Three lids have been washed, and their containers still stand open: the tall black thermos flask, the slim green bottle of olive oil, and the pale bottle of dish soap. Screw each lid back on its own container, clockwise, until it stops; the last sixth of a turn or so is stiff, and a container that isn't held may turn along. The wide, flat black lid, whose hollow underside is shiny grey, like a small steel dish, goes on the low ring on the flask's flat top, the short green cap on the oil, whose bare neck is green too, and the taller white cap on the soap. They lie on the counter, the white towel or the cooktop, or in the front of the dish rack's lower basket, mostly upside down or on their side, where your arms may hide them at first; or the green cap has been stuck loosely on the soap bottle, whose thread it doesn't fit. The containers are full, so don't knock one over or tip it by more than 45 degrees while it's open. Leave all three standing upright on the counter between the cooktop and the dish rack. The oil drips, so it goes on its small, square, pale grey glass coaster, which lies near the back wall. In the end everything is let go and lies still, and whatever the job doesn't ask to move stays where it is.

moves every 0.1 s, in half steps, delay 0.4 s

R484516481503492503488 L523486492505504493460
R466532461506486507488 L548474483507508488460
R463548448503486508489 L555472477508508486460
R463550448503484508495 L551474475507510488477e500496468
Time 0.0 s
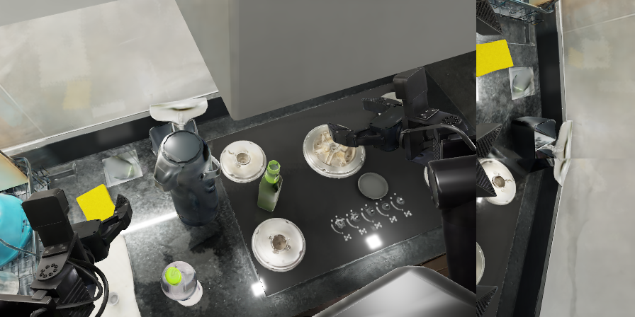C561 R559659366452557567581501558103e600652249 L429663317482559579598501522104e448653196

R463548446503484508500e527488433 L551476471504512489490e484490464
R467550448503484508500e539482440 L541482467502510494500
R469552449504484506500 L540484464499514497500
R465552447504484506500 L546488460494520500500
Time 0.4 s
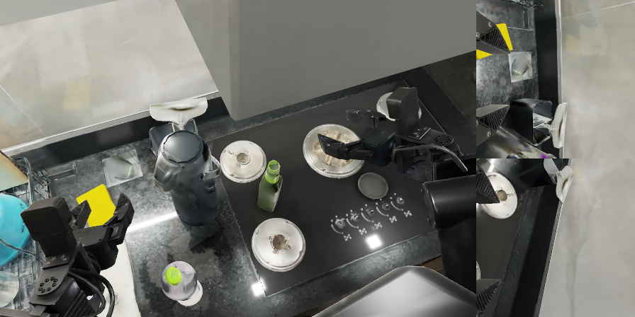C561 R551665359441550564574501567090e601652239 L440657314494555583598490514060e451653193

R461548446503484508500e533480466 L538486464495518502500e461482484
R463548448503484508500e542478476 L536480463496516505500e456482491
R465552447505482504500 L534494453488516508500
R463548448504484506500 L536486458490516509500
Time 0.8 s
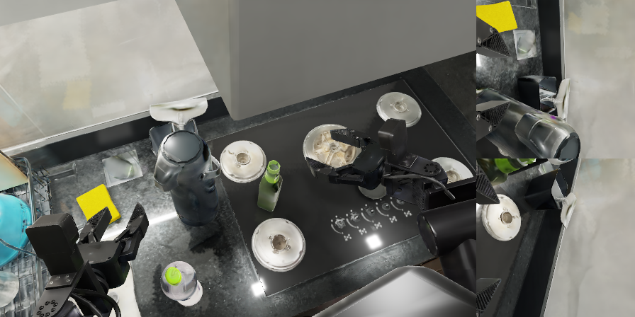C561 R543673349432543559566501575090e605650229 L450655306505557582599487503057e448652189

R463548448503484508500 L530482463492514510500e415454485
R462546450503484508500e525488503 L532488457488514513500e390428469
R467542454504486506500e530488512 L533500451486514514500
R479532466502488501500 L522502466490510509500
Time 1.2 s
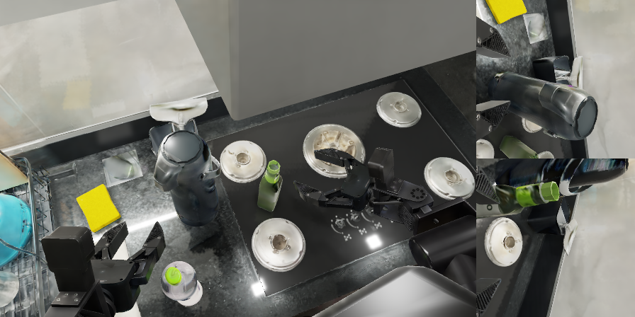C561 R535680340423536552556500583090e610647224 L459651297513562577599490491057e440647188

R491518484 L519496475493506508500e444448495
R499504497 L519494475493506508500e444446499
L517498474493508508500
Re518492509 L514496482496506505500
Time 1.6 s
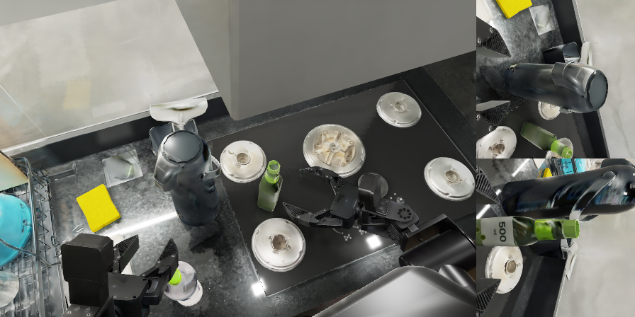C561 R529688331416531545548500588090e612646224 L466649289515568572599495484057e425637186

Re522492511 L512496486498506506500
L512496487496504505500
L509496488
L508496490499504504500
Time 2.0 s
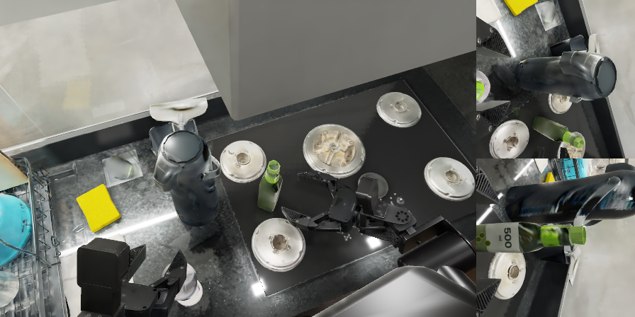C561 R528688331416531545548500588090e613645225 L469648285516572568598497480057e417630187

L511496489
L507496492499504502500
L504498495
hold
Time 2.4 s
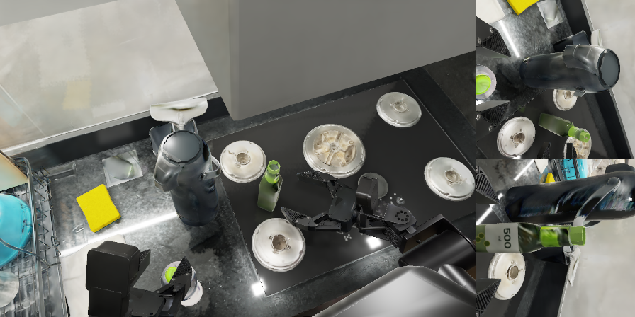C561 R528688331416531545547500588090e615645225 L472648282516574566598499478057e414626188

hold
hold
R478496506 L498516499497486501500
R460492514 L498530499497472501500
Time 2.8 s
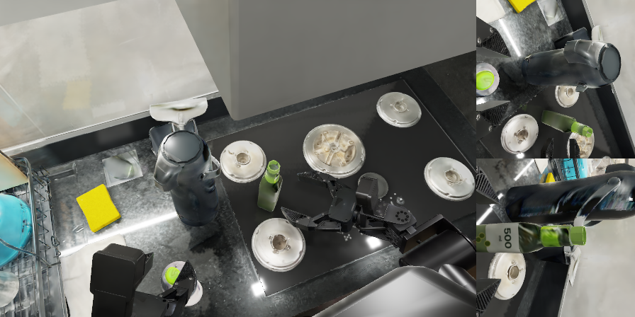C561 R529688331416531545547500588090e615645226 L472647281516574565597500477057e413626189

R465488512 L510526491496482499500
R473492513 L513528490497486497500e512510487
R473498515 L503530497498480499500e512510486
R475496514 L506528490496486499500
R483496510e503502519 L509522493499494497500
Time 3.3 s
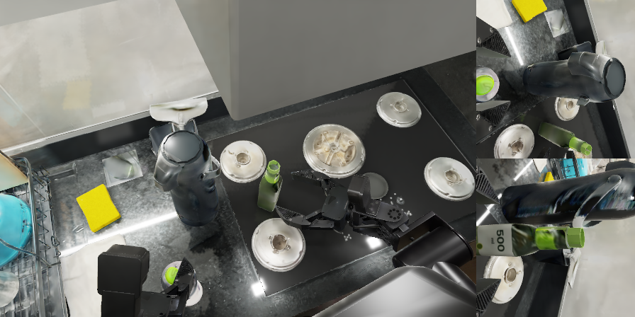C561 R524688332416531545547500588090e613646228 L472651281507575566599501489057e415628188

R490500509e509498516 L504520495
R491500505 L506520496e496492490
R491498505 L501518496e491488494
R491498505 L500518496497498501500
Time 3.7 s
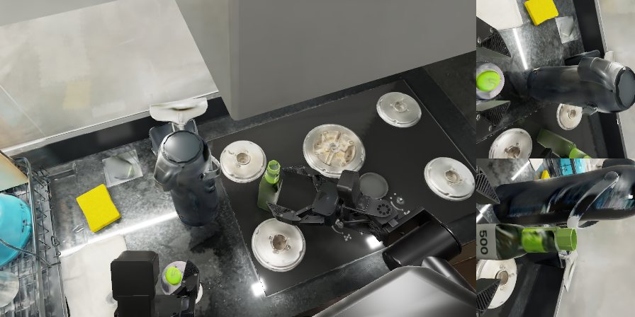C561 R519687335416531545548500588090e611647230 L471655281499575567600501500057e417630186

R494498504 L501512496
R494500504 L503510499
R493500506 L499510502e496492494
R494500504 L501510498e495492496
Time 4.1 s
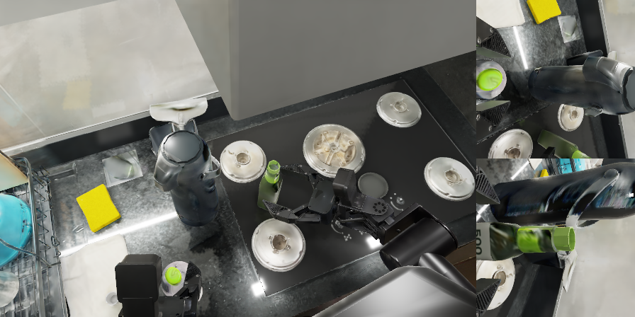C561 R518687335416531545547500588090e612647232 L472659281499575566600501500057e418630183

L499506497
R499500502500500500460 L501502498498500499460
R499500502500502500460 L501502498500500500460
R499498502500502500460 L497500501500500500460
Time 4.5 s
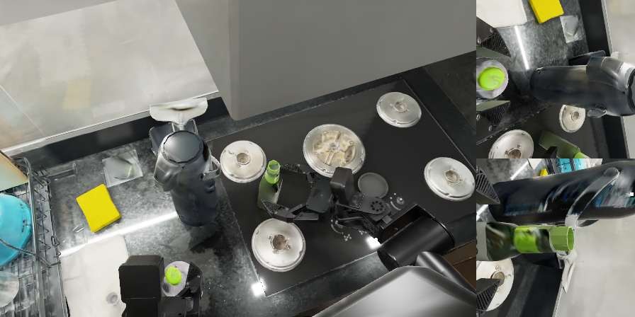C561 R517687336416531545547500588090e611648233 L472660281499575566600500501057e418630183

R500498500500500500460e509496506 L501500498500500500470
R500500500500500500460e509496506 L497500501500500500470
R500500500500500500460 L500502500500500500470
R500500500500500500460
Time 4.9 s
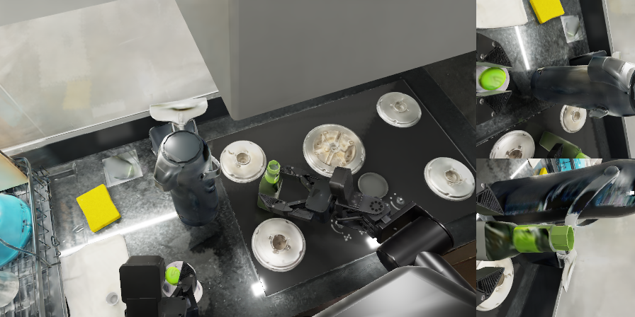C561 R517687336416531545548500588053e611648233 L472661281500575566600500500031e417629183

R500500500500500500460
hold
hold
hold
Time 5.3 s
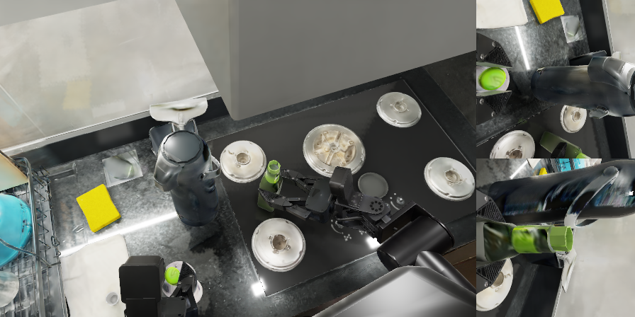C561 R517687336416531545548500588044e612647233 L472661281499575566600500501031e417629184

hold
R500474500 L502470501
R498450499 L502440501
R482442480504496501490 L503440525503508499490
R464452460504492501490 L507462537503514499490e461466560
R472476467500494500490 L498478532504508501490e467464539
R471486465502494501490 L498490525501510503490
R463494453502492501490 L509498527498514499490
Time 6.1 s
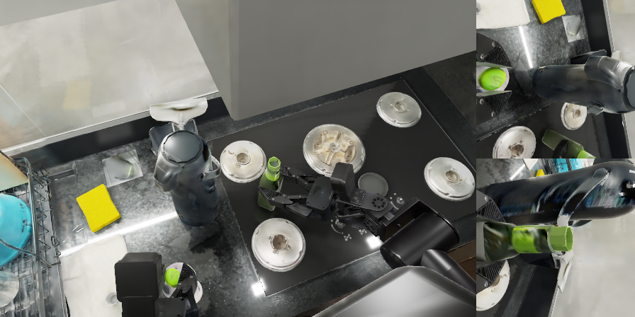C561 R516680335416531545547500588044e614647233 L474654280503577564600498498031e414627189

R453494440499490502490 L508496533499514497490
R455496441499490502490 L510494528501514498490e487482527
R455500439501490503490 L508494523501514498490e485478522
R457502440501490503490 L504494517500514500490
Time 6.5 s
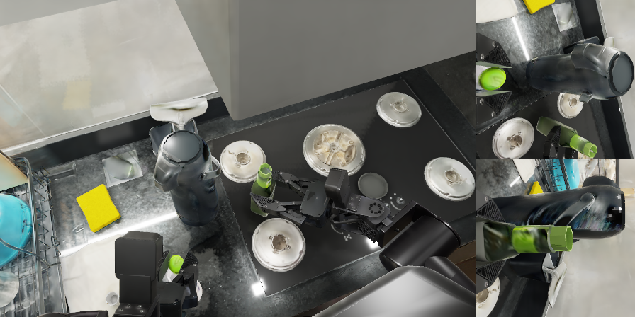C561 R509678326414531540542500591044e614646231 L475653285509578562599497489031e410623196

R458502438499492502490 L504492510502514501490
R457500440501492503490 L507490505503514499490
R456500437501490503490 L506490502503512499490
R461510441500492500490 L505488498504516501490
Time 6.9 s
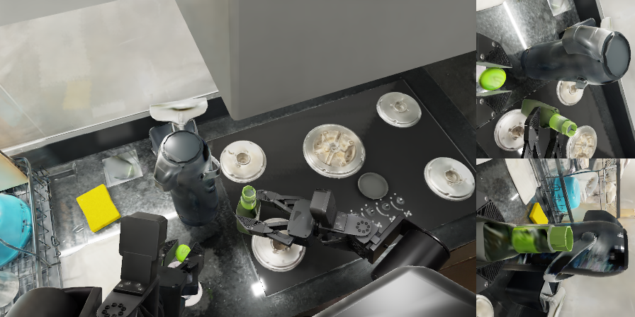C561 R500679314411531534536500593044e614646228 L478653289518578560597495478031e408621201

R465516447499494502490 L509488493504518501490
R477510467 L501490498504510501490
R490522487 L506496502504512501490
R498530499 L513500501504518501490
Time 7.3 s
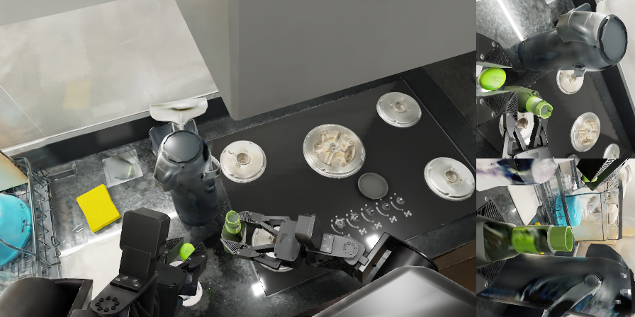C561 R492681302410532529530500595044e613646225 L481652288526578557594493466031e408620203

R497524501 L509496504504512501490
R497510503 L510500508506512502490
R497504503e504502512 L514506508506516502490
R499504502e506500513 L514506508504514501490
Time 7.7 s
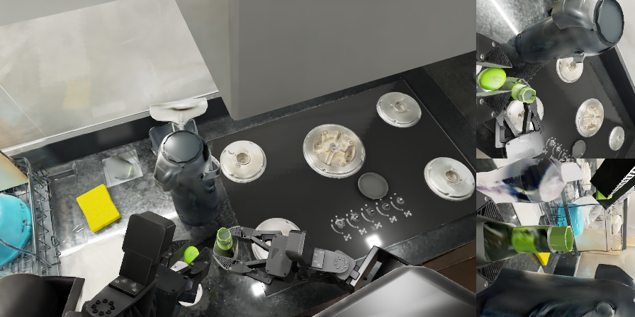C561 R490687298409531527529501596044e611646224 L483652287532577555589495456031e408620204

L512504507504510501490
L512502509504510501490e494490509
L512504509504510501490e491484507
L506504507505508504490
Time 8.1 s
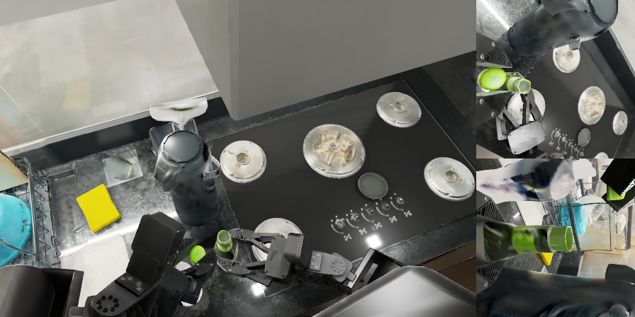C561 R489689298409530528529501596044e611646225 L486653287536576553585497447031e409622206

L509504506504510501490
L507502503502506501490
L501498503e489484500
L499498502e488482497
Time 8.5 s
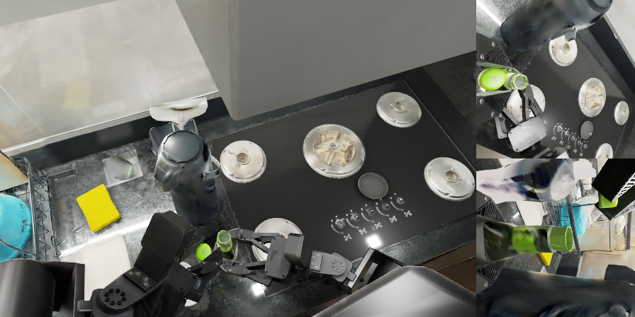C561 R489689298409530528529500596044e612646226 L488655289539576552581499441031e409622207

L494496504
L499496504
L499496504
L499496504
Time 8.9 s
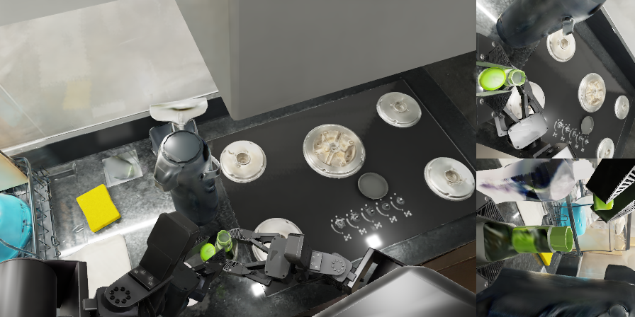C561 R489689298409530528529500596044e612646226 L489656289540576551579499439031e409621208

hold
hold
hold
hold
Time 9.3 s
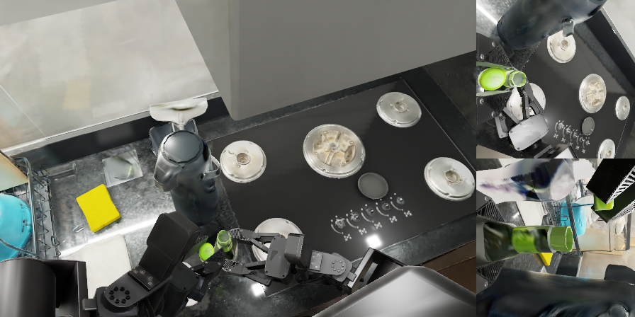C561 R489689298409530528529500596044e612646226 L489655289540576552579500439031e408621208

L516508519
L530512538
L536510538
L530510532e509502538
L523512524e503494525
L512510513
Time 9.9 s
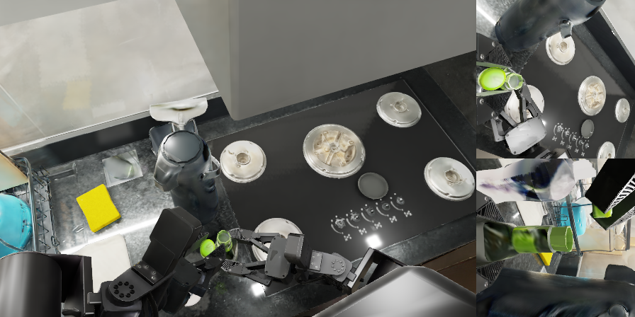C561 R489689298409530528529500596044e612646226 L491657293539576552580500440031e410622212

L507510505
L504514500
L503512497
L504512495e491490494
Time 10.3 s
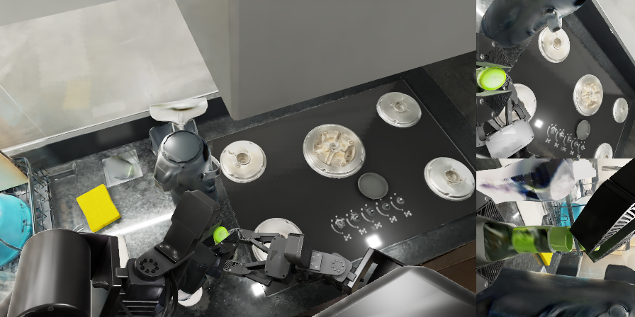C561 R489689298409530528529500596044e612646226 L496659298540576552580500439031e412624218

L503514497e490488492
L499512497
L501510498
L501514498
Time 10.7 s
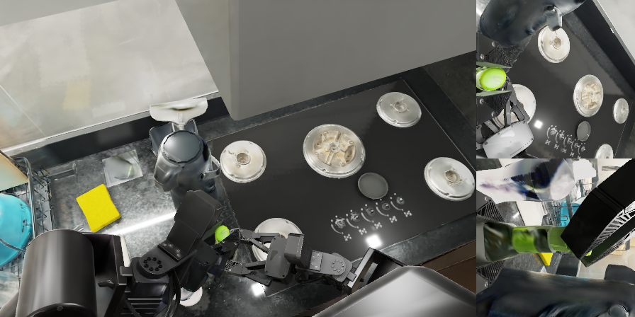C561 R489689298409530528529500596044e612646226 L496661298540575552580499440031e412624218

L501512498
L501506498
hold
hold
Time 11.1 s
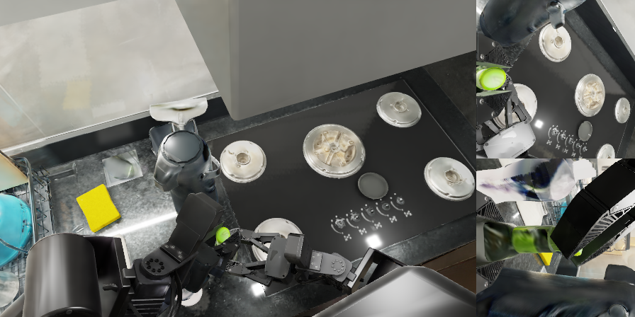C561 R489689298409530528529500596044e612646226 L496664298540575552579500439031e412623217

hold
L501502498
L501504498
R499502497501482498490 L501504496500514500490
R498502495501466498490 L504502495500528500490
R499502497501462498490 L501498496500534500490
R499500497500462500490 L501498496500534500490
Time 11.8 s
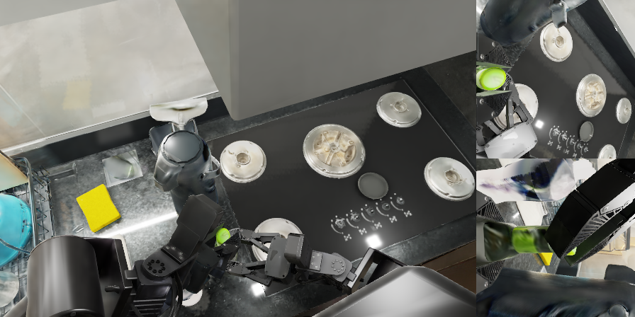C561 R489689298409530528529500596044e612647228 L496665298540575552579500439031e411623217

R497500497502462501490 L501498496501532503490
R499500497503462499490 L501500496501532503490
R499500497503462499490 L501498498500532500490
R499500497502462501490 L499498497500532500490
